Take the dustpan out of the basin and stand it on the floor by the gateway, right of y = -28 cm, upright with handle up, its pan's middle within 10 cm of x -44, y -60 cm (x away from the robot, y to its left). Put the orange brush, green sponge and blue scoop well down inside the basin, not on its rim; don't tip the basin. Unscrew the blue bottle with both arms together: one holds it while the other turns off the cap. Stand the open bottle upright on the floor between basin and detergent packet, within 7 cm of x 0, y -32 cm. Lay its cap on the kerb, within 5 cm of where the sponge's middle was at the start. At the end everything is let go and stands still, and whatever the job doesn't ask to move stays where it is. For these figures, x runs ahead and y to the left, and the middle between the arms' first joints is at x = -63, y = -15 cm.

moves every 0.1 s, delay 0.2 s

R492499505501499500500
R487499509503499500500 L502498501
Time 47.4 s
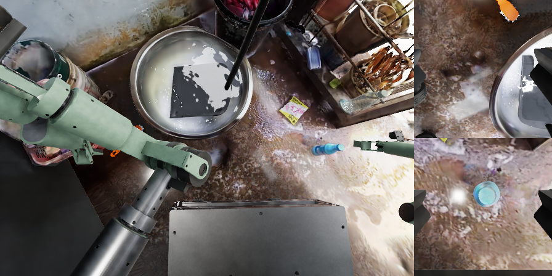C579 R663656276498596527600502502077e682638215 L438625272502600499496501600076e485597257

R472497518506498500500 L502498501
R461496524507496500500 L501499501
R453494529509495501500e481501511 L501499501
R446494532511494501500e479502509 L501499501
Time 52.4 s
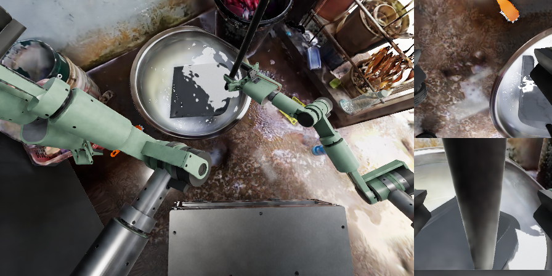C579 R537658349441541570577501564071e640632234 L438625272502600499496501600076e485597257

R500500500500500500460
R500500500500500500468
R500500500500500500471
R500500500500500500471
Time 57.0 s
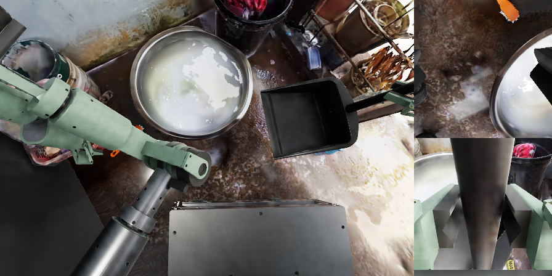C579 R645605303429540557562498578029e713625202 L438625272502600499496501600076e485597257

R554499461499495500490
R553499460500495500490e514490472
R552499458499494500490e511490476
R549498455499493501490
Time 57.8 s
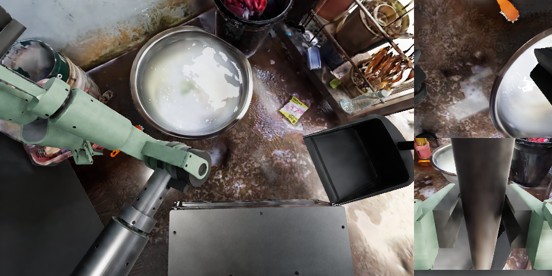C579 R688604268419540542545499589029e727615178 L438625272502600499496501600076e485597257

R522503443500489500490e504493485
R515511452500491500490e498501486
R512518460500494501490
R508527470
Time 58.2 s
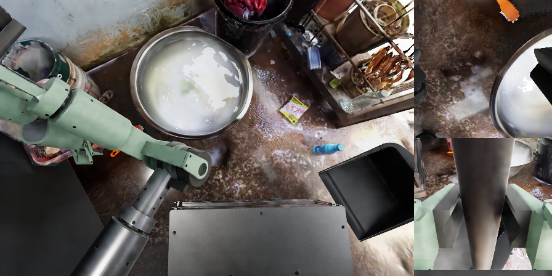C579 R698607245413541528530498595029e729611170 L438625272502600499496501600076e485597257

R506534477499501500490
R503546486499505500490
R500555492500507500490
R499562495500507501490e469526485
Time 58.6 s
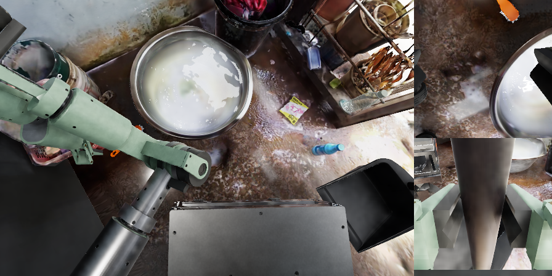C579 R701621235413541529531499595029e724616162 L438625272502600499496501600076e485597257

R498565496499507501490e470524489
R498556498499505500490
R498548498499503500490
R499534499
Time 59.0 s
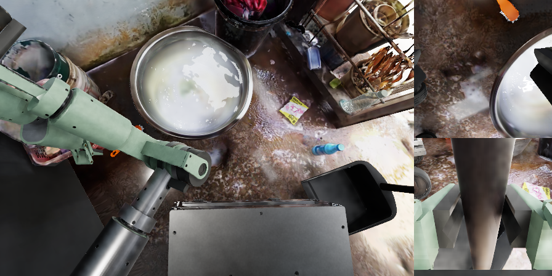C579 R700647233416541537540499592029e714624155 L438625272502600499496501600076e485597257

R499523499
R500517500
R500515500
R499508500
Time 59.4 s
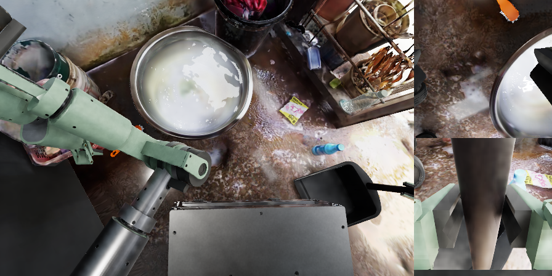C579 R700659233417541538541499591029e711626155 L438625272502600499496501600076e485597257

hold
hold
hold
R500501499500500500540
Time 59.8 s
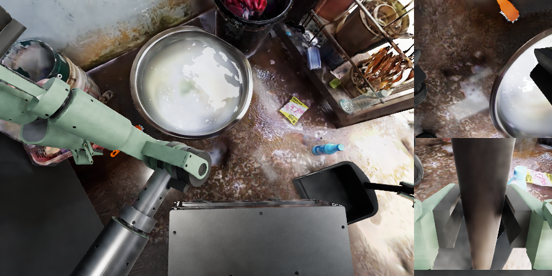C579 R700660233417540538541498591029e710626155 L438625272502600499496501600076e485597257

R500501500500500500540
R500501500499500500540
R500500500500500500526
R500500500500500500511
R500500500500500500505
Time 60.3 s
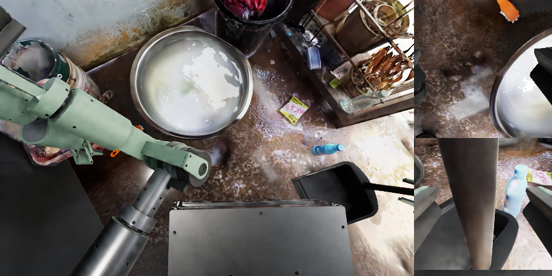C579 R700660233417541538541499591070e710626155 L438625272502600499496501600076e485597257

hold
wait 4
R505497497
R510495495
R517492489498502500500
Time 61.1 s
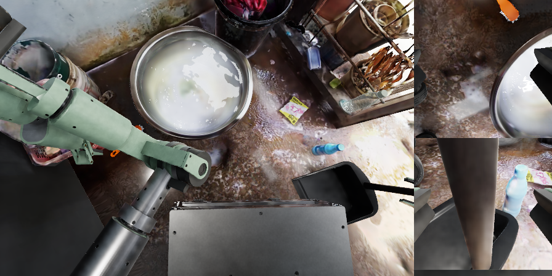C579 R700660233417540538541500591073e711625154 L438625272502600499496501600076e485597257

R522489483497504501500
R516492478494507502500
R509496475492509502500
R495504473489512503500
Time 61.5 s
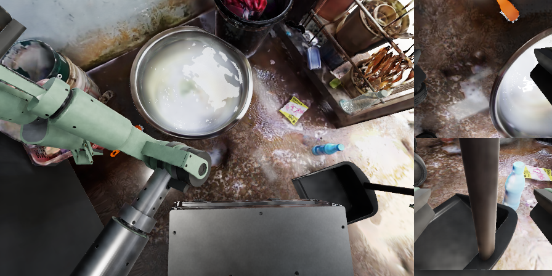C579 R708656227418541540546505589073e712623149 L438625272502600499496501600076e485597257

R484509472487515504500
R472515473486517506500
R464518474485518508500
R461518484488516506500
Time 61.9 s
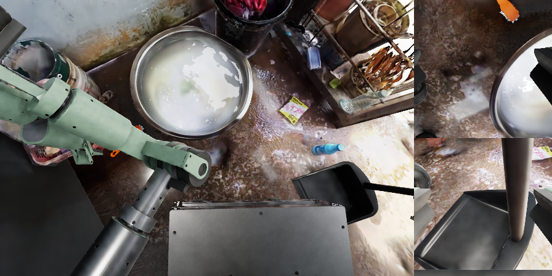C579 R702660215425545548562524574073e700624136 L438625272502600499496501600076e485597257

R461516494490514504500
R459514508492512502500e446513490
R456513517493510500500e447513496
R454511531495508498500
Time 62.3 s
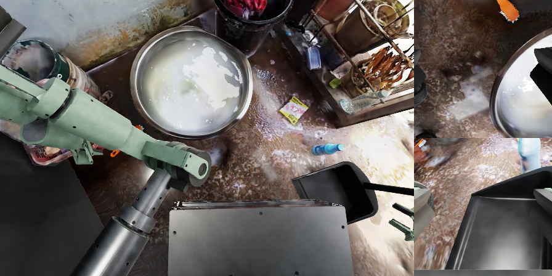C579 R685667212433549556574540554073e678627125 L438625272502600499496501600076e485597257

R454510540495507495500
R456508547497505493500
R459506550498503492500
R462504552498502491500e488511516
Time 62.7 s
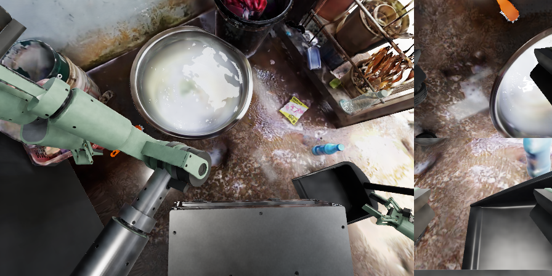C579 R667671228443557559582538542073e661633127 L438625272502600499496501600076e485597257

R464503554498501490500e497511518
R467503555498501489500
R468502557499501489500
R471501559499501490500e506520547
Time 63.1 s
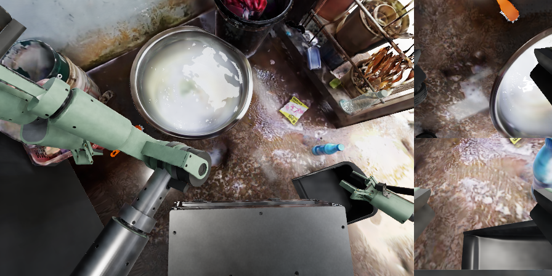C579 R651673250454567558588528538073e656639138 L438625272502600499496501600076e485597257

R473501560498502491500e511519553
R480502561498502490500
R482501564499502491500
R490500565499502493500e502508569
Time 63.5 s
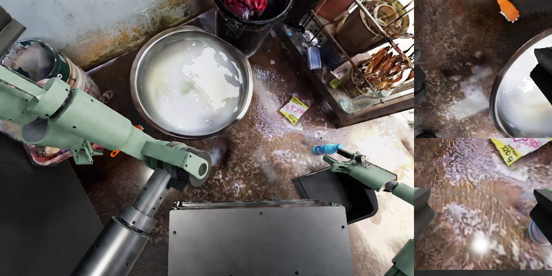C579 R640675275465575557592517534073e656646160 L438625272502600499496501600076e485597257

R496499565499502494500e507503568
R507499565500503495500
R512498565500504497500
R515494565501505497500
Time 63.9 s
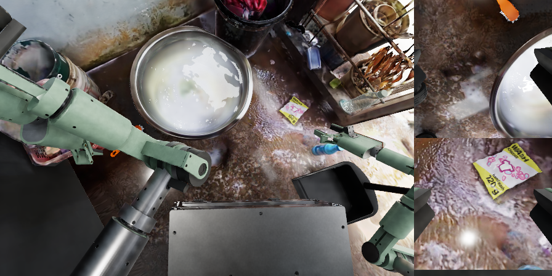C579 R638675302474578556595510530073e655648187 L438625272502600499496501600076e485597257

R515490564502506497500
R514485563504508497500
R513479562505510497500
R511479556505510497500
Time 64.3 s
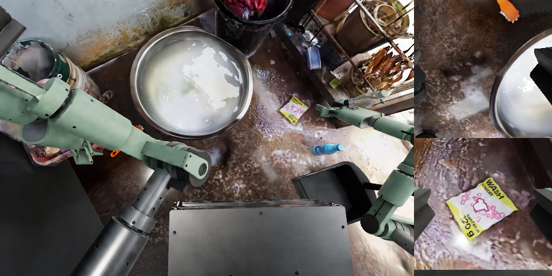C579 R644673328483578560598505521073e653644209 L438625272502600499496501600076e485597257

R509480551506510497500
R507491544505509497500
R505501540504507498500
R503514536503504498500e500491517
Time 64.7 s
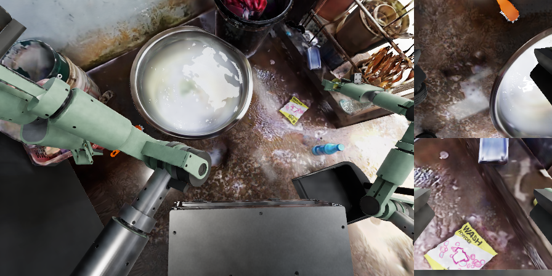C579 R649666350496573568600500506073e650638223 L438625272502600499496501600076e485597257

R503522534502503499500e504491516
R502520525
R501516516
R500508507
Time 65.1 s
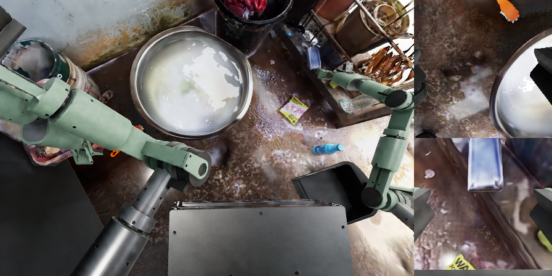C579 R649674363500572570600499502073e649635229 L438625272502600499496501600076e485597257

R500502502
hold
hold
hold
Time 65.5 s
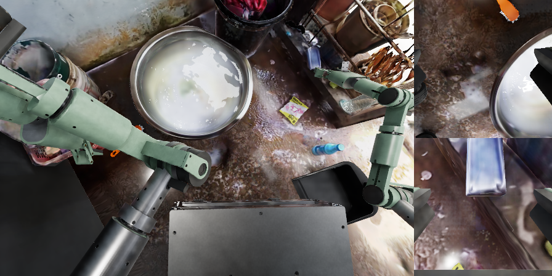C579 R649676365500572570600499501073e649634231 L438625272502600499496501600076e485597257

R501505505
R502510511
R502516518499501501500
R502521522499502501500
R502522524
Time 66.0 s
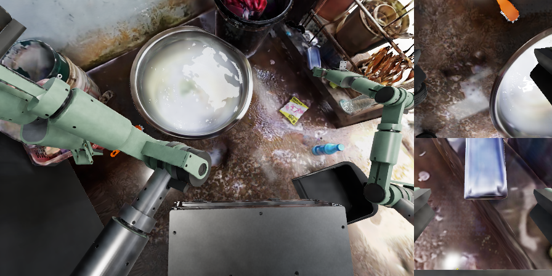C579 R649681369500572569600499501073e649632234 L438625272502600499496501600076e485597257

R502522523
R501516518
R500512514
R501509511
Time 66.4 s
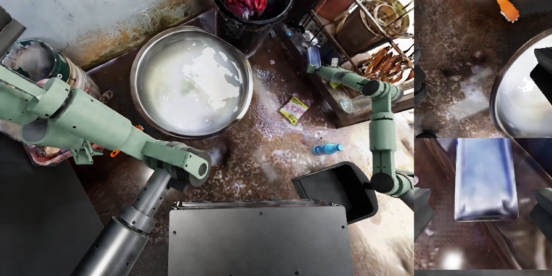C579 R650690378501572569600499500073e650626242 L438625272502600499496501600076e485597257

R501507509
R501503505
hold
hold
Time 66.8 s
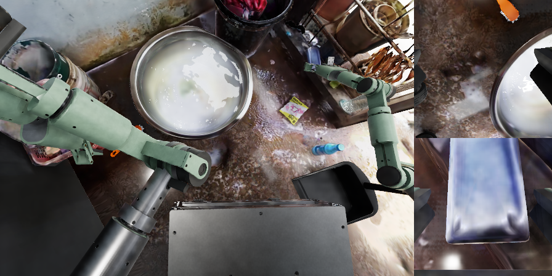C579 R650693382501572569600499500073e651623246 L438625272502600499496501600076e485597257

hold
hold
R500501500500500500460
R500500500500500500460
R500500499500500500460
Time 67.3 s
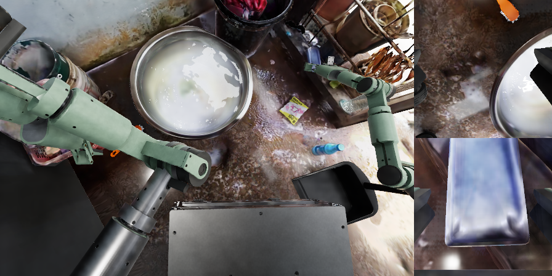C579 R650693382501572569600499500067e651622246 L438625272502600499496501600076e485597257

R500500500500500500460
R500500500500500500460
R500500500500500500460
hold
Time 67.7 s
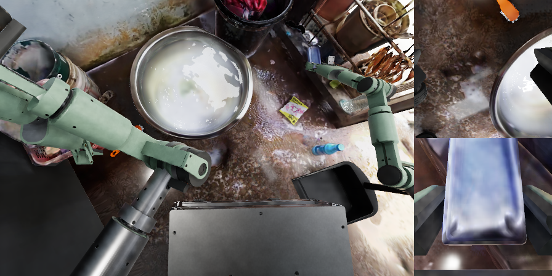C579 R650693382501572569600499500053e651622246 L438625272502600499496501600076e485597257

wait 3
R498492496501499501490
R495485493501498502490
R484481488504495506490
R474479484507491509490
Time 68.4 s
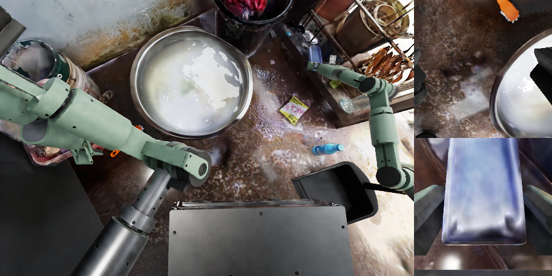C579 R650689381499571570600500501053e652625242 L438625272502600499496501600076e485597257

R459483478509486516490
R447485476511482521490
R442490475510482524490
R440492476508483526490
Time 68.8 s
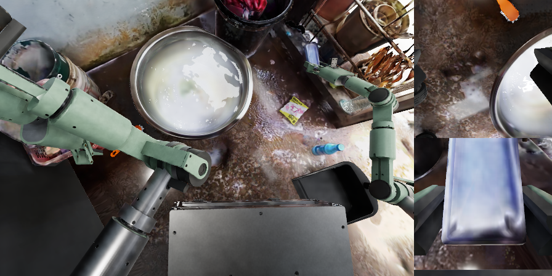C579 R633680373470558576595519524053e653632233 L438625272502600499496501600076e485597257

R438494477504484527490
R438494479501485528490
R438491481496488525490
R438488482491491523490
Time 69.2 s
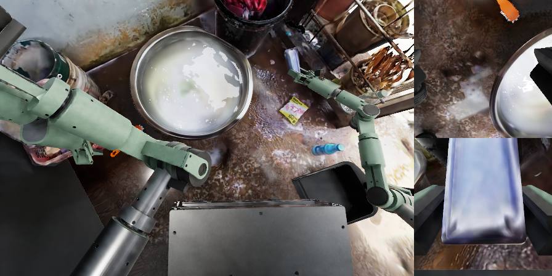C579 R607679362434534567573548548053e652634230 L438625272502600499496501600076e485597257

R437485483486493519490
R440484484481495516490
R440478486476495514490
R440474487472495513490
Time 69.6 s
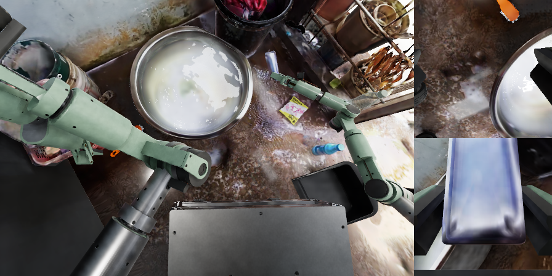C579 R582673355419525553550577540053e646629236 L438625272502600499496501600076e485597257

R445469491474495513490
R449467492476494514490
R457475489483492505490
R465484486491490496490
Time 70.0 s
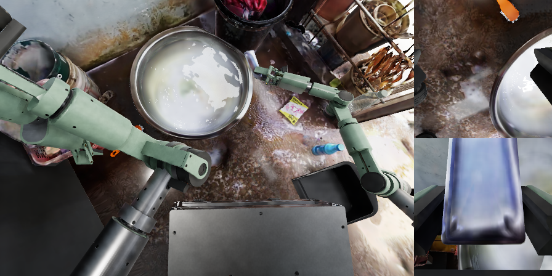C579 R558662349410526536530595506053e638623243 L438625272502600499496501600076e485597257

R471497482495488485490
R477506479498488476490
R483512479504487470490
R487517478507486467490
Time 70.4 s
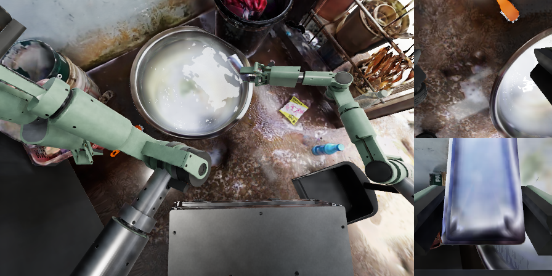C579 R545659342413546518547588502053e633614250 L438625272502600499496501600076e485597257

R492518481512487468490
R494519482516486469490
R493524483519485471490
R493526485521484474490
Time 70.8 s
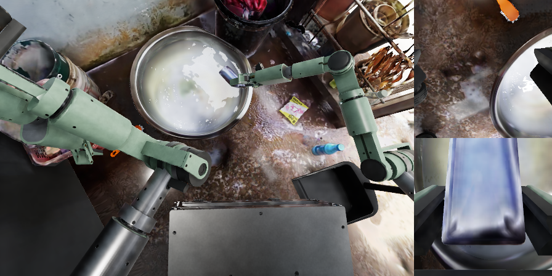C579 R541667333440579514579555527053e624611250 L438625272502600499496501600076e485597257

R491534487523484477490
R490541490524483478490
R488552495522484482490e494519479
R486559501520486486490e495514483
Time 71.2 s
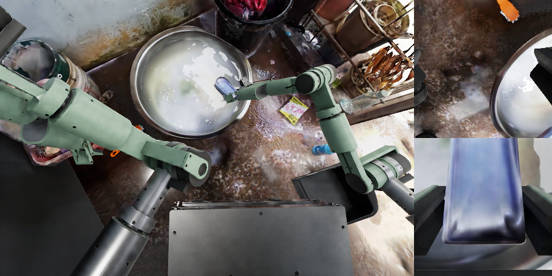C579 R538681328465588532581511558053e617616243 L438625272502600499496501600076e485597257

R488556506514490491490
R489549510508494496490
R492533510503498499490
R494520507
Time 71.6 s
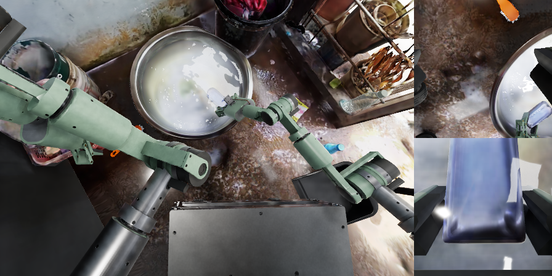C579 R532705330471584546571487569053e613618238 L438625272502600499496501600076e485597257

R496507504
R498500501
hold
hold
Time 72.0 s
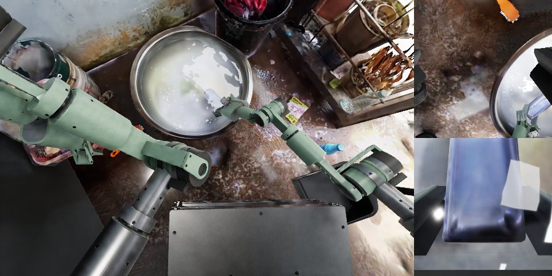C579 R531710332471584547571486569053e607612240 L438625272502600499496501600076e485597257

hold
R500500500501499500517
R499500500501499500517
R500501500500500500516
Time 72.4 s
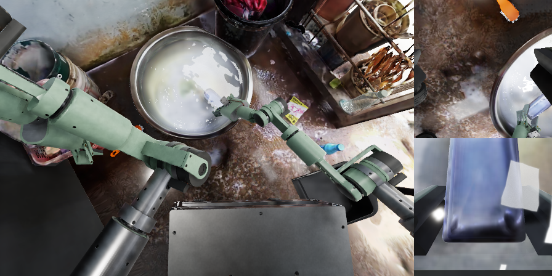C579 R531709332470583547570486570053e607612240 L438625272502600499496501600076e485597257

R500500500500500500509
hold
hold
hold
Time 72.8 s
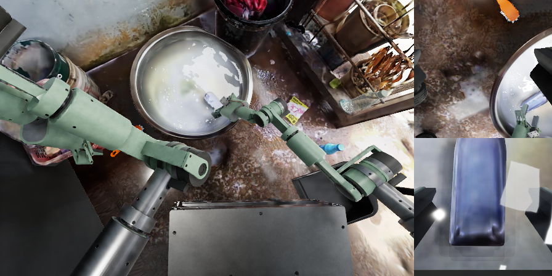C579 R531709332470583547570486570068e608613240 L438625272502600499496501600076e485597257

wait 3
R502492498
R504484495
R509471493498503501500
R512458494497505502500
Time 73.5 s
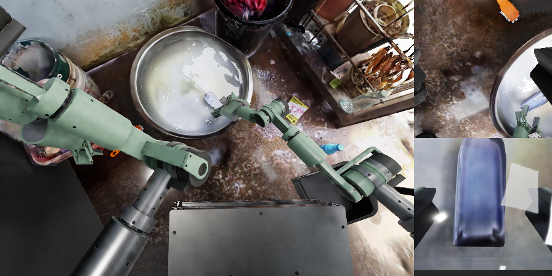C579 R531706331470583547570486570068e611616239 L438625272502600499496501600076e485597257

R516458501494508504500
R517456508492511506500
R519459519491515509500
R518462527490519512500
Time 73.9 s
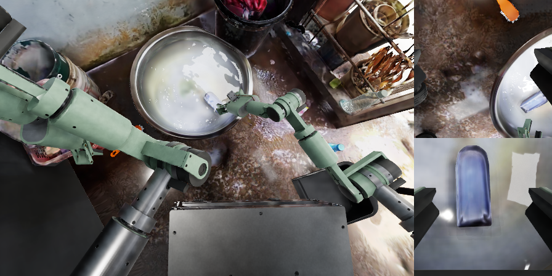C579 R538688331471585543579496562068e617619240 L438625272502600499496501600076e485597257

R521467538489522516500
R522471544489524519500
R528477542492524517500
R531481537496522514500
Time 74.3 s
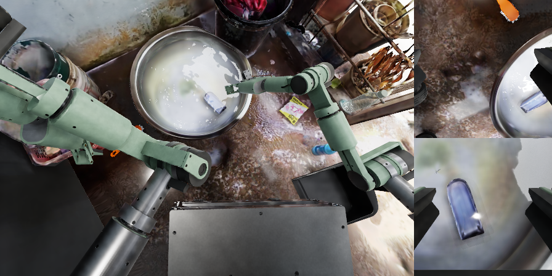C579 R546675346465585539592523532068e620613248 L438625272502600499496501600076e485597257

R539488528500520509500
R547495522502519505500
R555502513505517500500
R562505507507516495500
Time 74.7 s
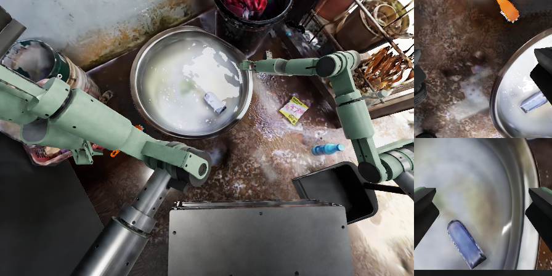C579 R561668359465580549592538503068e628614249 L438625272502600499496501600076e485597257

R565511499506513491500
R565512495506511488500
R566511492506512487500
R565508490505512488500
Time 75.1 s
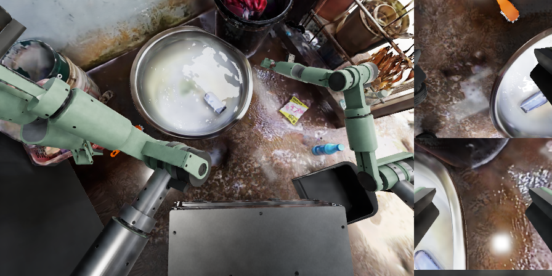C579 R588671361485577562595529486068e636624242 L438625272502600499496501600076e485597257

R565505487503514488500
R565502486502516489500
R563497484501517491500
R564494482500518492500
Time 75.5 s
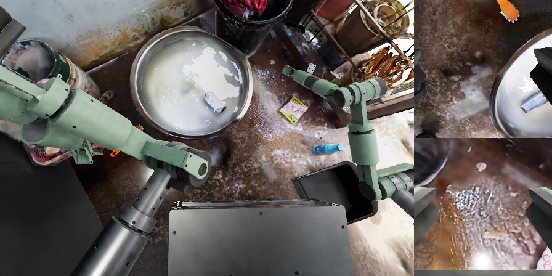C579 R615673356512574567593514467068e643631236 L438625272502600499496501600076e485597257

R562490481499520493500
R562489480498522495500
R555495485498520496500
R550500490498517497500
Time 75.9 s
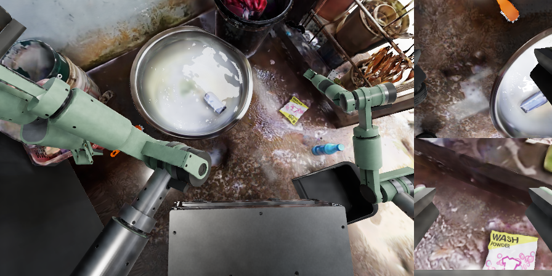C579 R642670348538572558581505441068e645632235 L438625272502600499496501600076e485597257

R542509496498512498500
R536514502499508499500
R524516505499504499500
R516515507
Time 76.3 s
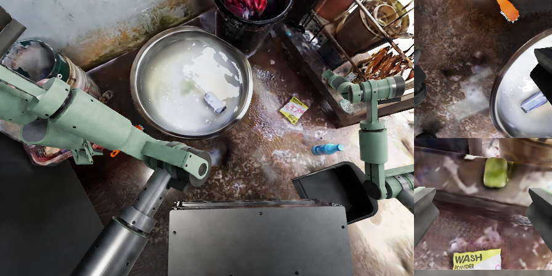C579 R660673347550572547568501427068e648630237 L438625272502600499496501600076e485597257

R507508504
R501502501
hold
hold
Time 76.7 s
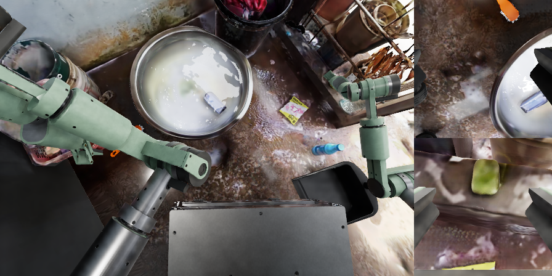C579 R664677348551572546567500426068e649629238 L438625272502600499496501600076e485597257

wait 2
R505505503501502500494
R510510506501502499494
R516517511501502498495
R520522514502502498500
R520522515
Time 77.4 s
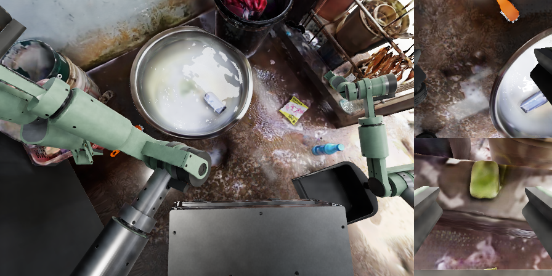C579 R668682351553571546565500424061e650628240 L438625272502600499496501600076e485597257

R520522515
R516518513
R511513509
R508509507
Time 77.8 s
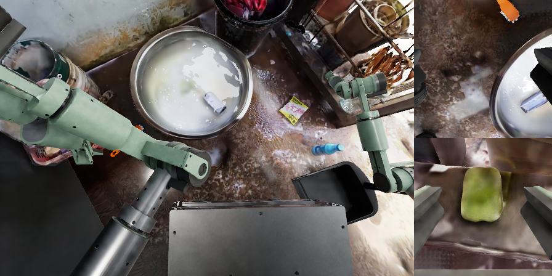C579 R676691357555570546564500423061e652626243 L438625272502600499496501600076e485597257

R507508506
R504504504
hold
hold
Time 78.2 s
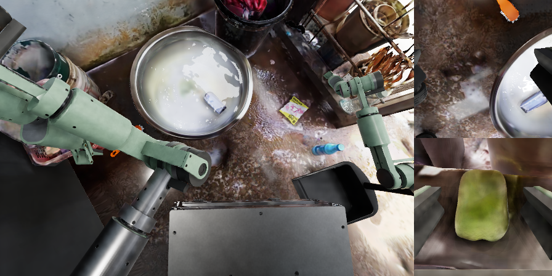C579 R678694359554570546564501423061e652624245 L438625272502600499496501600076e485597257

hold
R500500500500500500460
R500500500500500500460
R500500500500500500460
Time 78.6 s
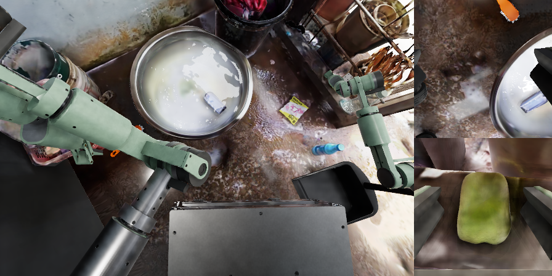C579 R679693359555570546564500423053e652623246 L438625272502600499496501600076e485597257

R499499499501501500466
R502500499500501500470
R501499499500500500470
R500501499500500500470
